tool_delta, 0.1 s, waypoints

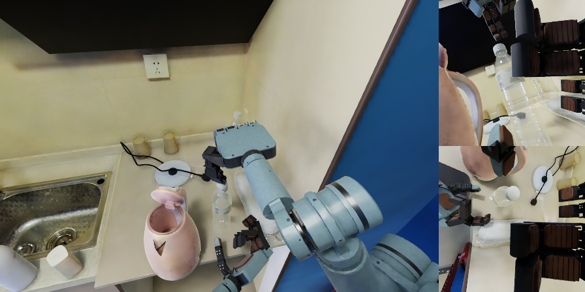R 18 372 378, 0 100 1, -21 1 -98, 87, tips -76 -61 117, -99 -160 117, -75 -173 114, -14 -81 61, 6 -92 53. L 34 599 328, -61 -24 76, 80 -17 58, 94, tips -76 63 115, -96 168 113, -72 181 110, -12 82 60, 8 92 53. Base. Camera 686, 0 63 78, 100 0 0

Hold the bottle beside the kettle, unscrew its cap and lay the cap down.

R499499511500500500493t500497499i504508501m503506501r500500501l500500500 L502502503500499500503t501502499i501498500m500500500r500500501l500500499 B500500501
